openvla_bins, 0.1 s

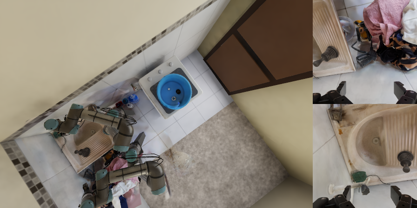R -824 214 1075, -42 26 87, 43 90 -7, 75. L -569 725 1023, -45 26 86, 41 91 -6, 88. Camera 1495, 1 -6 -100

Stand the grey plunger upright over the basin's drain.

126 147 141 123 132 129 197 128 128 128 128 128 128 255
